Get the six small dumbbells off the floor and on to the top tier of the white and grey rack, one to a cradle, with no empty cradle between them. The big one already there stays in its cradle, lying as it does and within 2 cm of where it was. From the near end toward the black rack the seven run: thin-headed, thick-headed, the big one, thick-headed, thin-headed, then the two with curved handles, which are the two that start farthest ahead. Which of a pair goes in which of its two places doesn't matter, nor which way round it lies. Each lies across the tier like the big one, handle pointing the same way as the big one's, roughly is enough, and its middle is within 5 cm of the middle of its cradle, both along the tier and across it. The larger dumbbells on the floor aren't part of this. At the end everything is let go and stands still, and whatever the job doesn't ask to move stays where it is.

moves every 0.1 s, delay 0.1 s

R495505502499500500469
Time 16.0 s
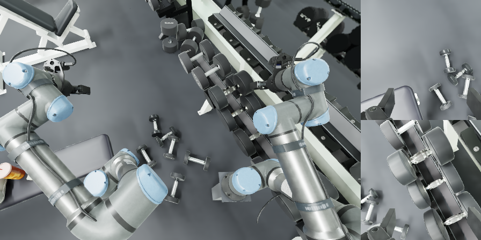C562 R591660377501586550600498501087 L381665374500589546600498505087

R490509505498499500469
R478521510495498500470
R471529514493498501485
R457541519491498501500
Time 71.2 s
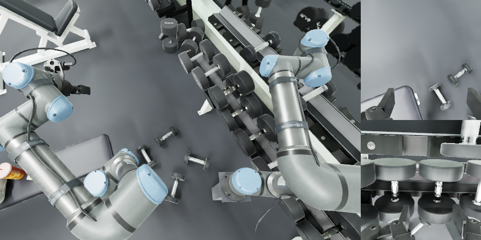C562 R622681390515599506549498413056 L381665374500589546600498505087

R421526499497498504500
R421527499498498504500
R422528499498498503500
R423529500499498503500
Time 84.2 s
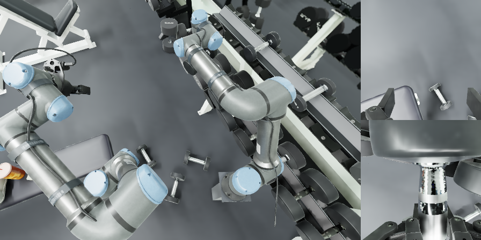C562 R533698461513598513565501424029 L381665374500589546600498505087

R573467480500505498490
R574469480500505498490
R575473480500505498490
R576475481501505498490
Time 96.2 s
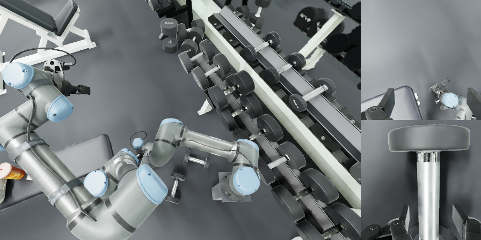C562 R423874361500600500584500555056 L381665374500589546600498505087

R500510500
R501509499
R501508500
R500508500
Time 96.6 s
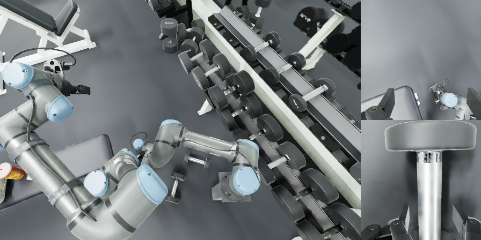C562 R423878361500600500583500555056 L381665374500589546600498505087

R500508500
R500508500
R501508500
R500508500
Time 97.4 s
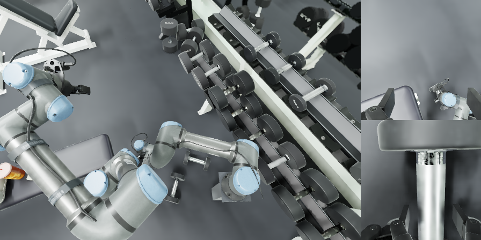C562 R423883361500600500583500555056 L381665374500589546600498505087

R500508500
R500508500
R501509500
R501509500
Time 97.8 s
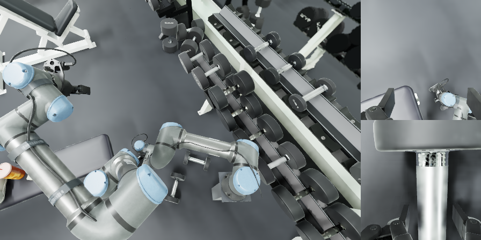C562 R422886361500600500583500555056 L381665374500589546600498505087

R501508500
R502504499
R501500500
R501496500500499500460
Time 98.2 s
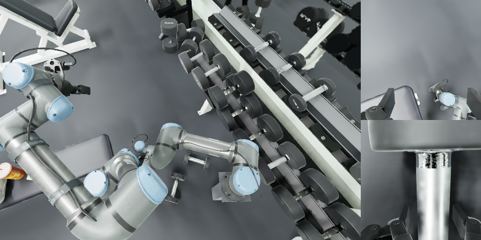C562 R423888361500600500583500555056 L381665374500589546600498505087

R499494500500499500460
R499492500500499500460
R498492500500500500461
R498488501500500500468
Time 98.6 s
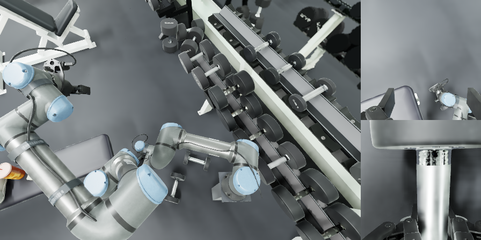C562 R424887360501600500583499556033 L381665374500589546600498505087

R496483502500500501467
R494472502500500501467
R494465502
R493453502
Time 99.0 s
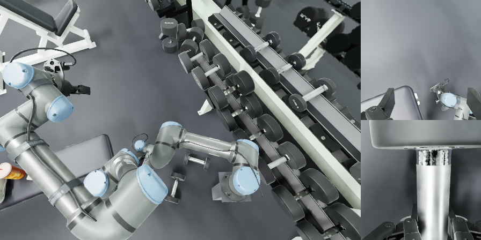C562 R424881360502600500583499556033 L381665374500589546600498505087

R494447502
R501438505499501502490
R508433508498502502490
R525434513496504503490
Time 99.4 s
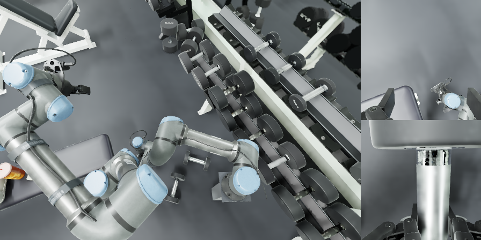C562 R426862361502600498583500555033 L381665374500589546600498505087

R535437516494505504490
R546442516493506504490
R547442515493506504490
R548443512493507504490
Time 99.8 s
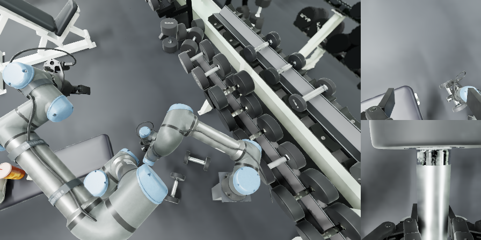C562 R440845365499600491586506550033 L381665374500589546600498505087

R548443511493507504490
R547441508494507503490
R545439506495506503490
R543436502496506502490
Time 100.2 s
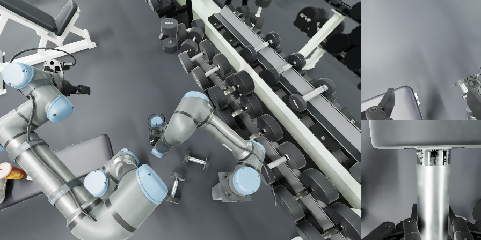C562 R458826368495598483590512542033 L381665374500589546600498505087

R541435501496506501490
R538434499497506500490
R537435499497506500490
R531444497498505500490
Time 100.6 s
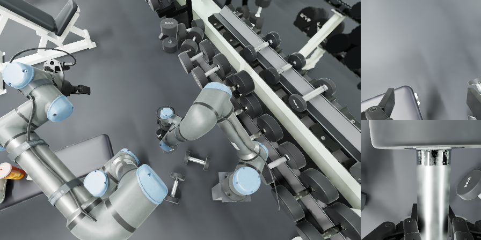C562 R474804367494597479593514534033 L381665374500589546600498505087

R526452498499504499490
R517467498
R512475500500502500490
R505488500
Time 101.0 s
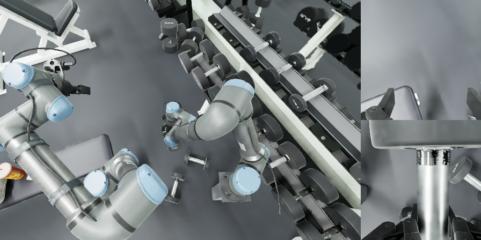C562 R483789366494597477595512530033 L381665374500589546600498505087

R501493501
R498497501
R498497501
R498497501
R498497501
R498497501
R498497501
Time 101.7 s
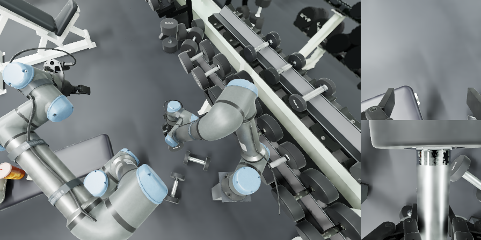C562 R484787366494597477595513529033 L381665374500589546600498505087

R499498501
R499498501
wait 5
R504494500
R507487499
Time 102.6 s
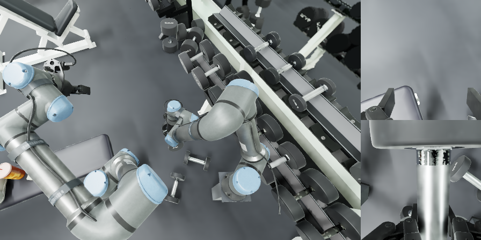C562 R484786366493597477595513529033 L381665374500589546600498505087

R516473498500501499490
R523463497
R534447497500504497490
R540438497501505497490
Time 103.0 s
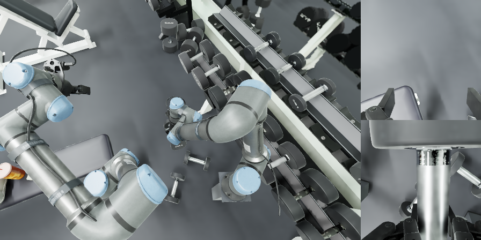C562 R489776366494597477595512528033 L381665374500589546600498505087

R547431495501508496490
R551431494501508496490
R554431492501510495490
R555432492502510495490
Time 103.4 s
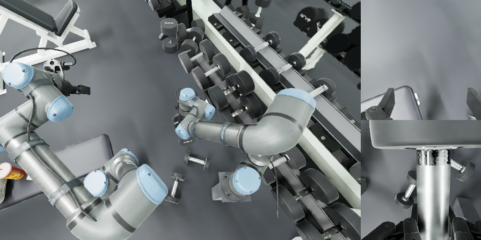C562 R506751364496598479598508519033 L381665374500589546600498505087

R556433491502510495490
R557434491502510496490
R558434491502510496490
R559436491502510497490
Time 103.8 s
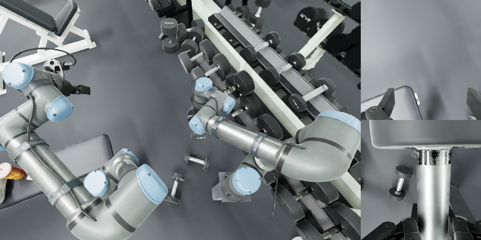C562 R526727361500598481600502507033 L381665374500589546600498505087

R562439491501511497490
R565441491502511497490
R568445490502512496490
R570448489502511496490
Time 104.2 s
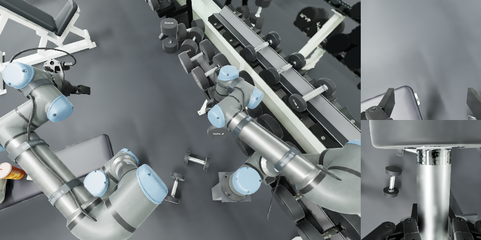C562 R549705357501599483600498493033 L381665374500589546600498505087

R574454489501513496490
R576457488501513496490
R579462487501514495490
R579465486500514495490
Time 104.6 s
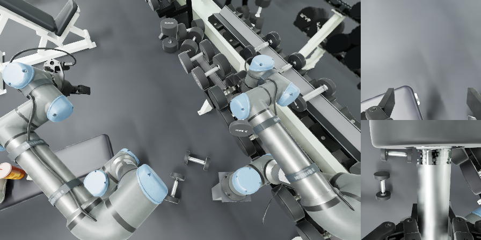C562 R575688353503599484597494477033 L381665374500589546600498505087

R581468485499514495490
R581470484499515495490
R581472481499515495490
R581473479499515495490
